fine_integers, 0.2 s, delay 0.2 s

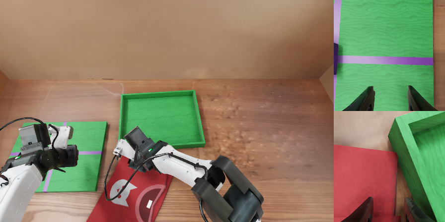R 347 126 25, 29 41 -86, 94 -31 17, 29. L 329 338 112, 48 2 -88, 4 -100 0, 33. Camera 62 5 783, 55 0 -83, -1 -100 0
34655,12648,2488,-23080,-17393,-7411,2936,32927,33849,11240,-30329,-657,-7831,3277

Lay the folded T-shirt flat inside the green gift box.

34621,12647,2473,-23071,-17392,-7398,0,32924,33858,11212,-30321,-660,-7808,3378
